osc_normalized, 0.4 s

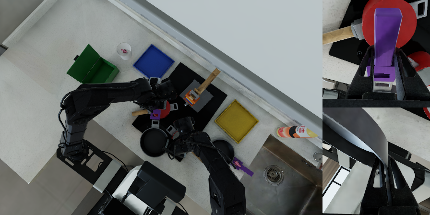R 198 -3 108, -46 32 -83, 9 -91 -40, 4. L 336 143 130, 10 -9 -99, 48 -87 13, 22. Camera 235 47 900, 14 9 -99, 56 -83 0

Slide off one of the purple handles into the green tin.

[0.000, 0.000, 0.000, 0.000, 0.000, 0.000, 1.00, 0.033, 0.025, 0.003, 0.000, 0.000, 0.000, 1.00]
